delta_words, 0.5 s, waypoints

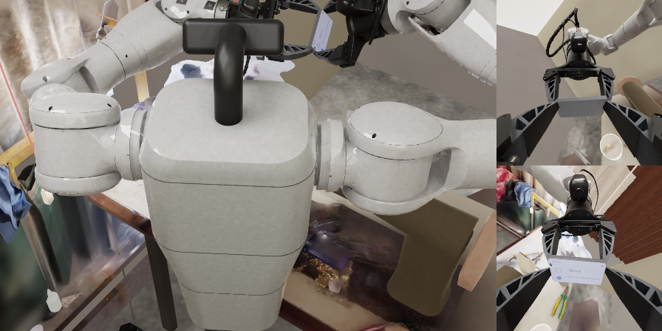R 150 671 1001, -65 57 50, 20 -51 84, 89. L 125 664 1000, 96 -1 -26, -22 52 -83, 83. Camera 1093, 0 72 69, 100 0 0

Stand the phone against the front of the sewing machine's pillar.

R down 2 away 1 tipaway 0 L right 0 tipaway 0 close 15
